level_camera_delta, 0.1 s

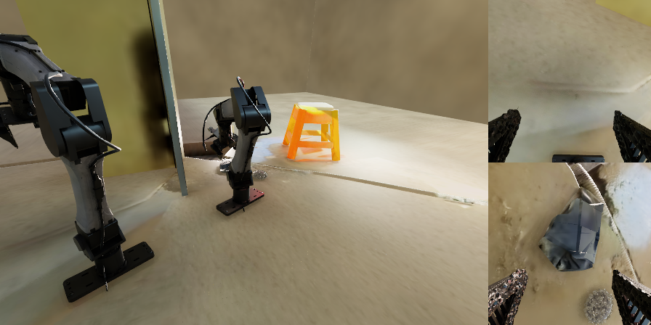R -78 395 1015, 0 87 49, 76 -32 57, 88. L -563 197 606, -32 89 32, 72 0 70, 94. Camera 509, 0 40 92, 100 0 0

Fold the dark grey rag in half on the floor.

R502470509506502510506 L500500500
